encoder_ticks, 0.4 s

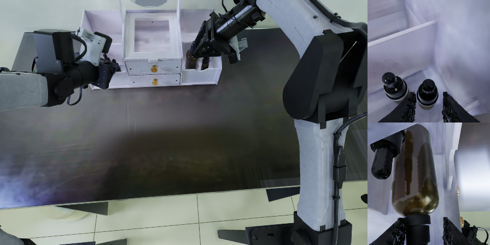R joints 9 141 133 -70 -38 110, 498 -96 121, 7 64 -77, -99 12 0, 35. L joints -9 111 60 14 16 12, 488 152 79, 71 -40 -58, -49 -87 1, 27. Camera 54 -1 567, 44 -8 -90, -8 -100 5
2146,3649,3567,1249,1613,3294,35,1944,3307,2727,2208,2231,2180,27

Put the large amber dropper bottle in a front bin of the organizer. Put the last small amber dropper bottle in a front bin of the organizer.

2082,3496,3498,1259,1483,3040,52,1959,3018,2603,2049,2137,2121,48
